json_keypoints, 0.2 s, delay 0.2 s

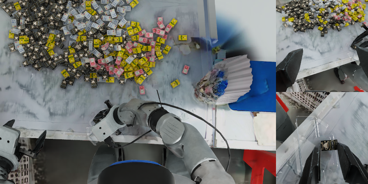R 199 122 25, -8 64 -77, 78 52 35, 24. L 168 285 197, 76 -31 -58, -36 -93 2, 82. Camera 97 5 1076, 18 0 -98, -2 -100 0
{"right": {"points": [208.4, 45.4, 117.2, 181.5, 110.2, 17.4, 215.9, 133.1, 32.7]}, "left": {"points": [76.8, 321.4, 265.8, 149.3, 237.1, 197.6, 186.2, 332.4, 195.6]}}

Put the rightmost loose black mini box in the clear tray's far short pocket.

{"right": {"points": [200.8, 49.6, 116.4, 178.5, 114.0, 15.9, 207.6, 134.3, 29.6]}, "left": {"points": [76.8, 321.4, 265.8, 149.3, 237.0, 197.7, 186.2, 332.3, 195.7]}}
